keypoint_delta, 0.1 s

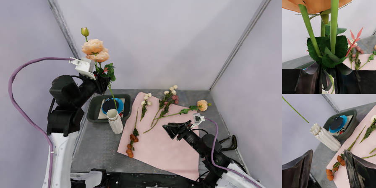R 129 588 278, -63 -5 78, 57 66 50, 59. L -165 369 405, 40 1 92, 92 -4 -40, 14. Camera 884, -2 77 64, 100 2 0

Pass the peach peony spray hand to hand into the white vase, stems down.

R500500500497497498503503502 L489502499472498513497496499
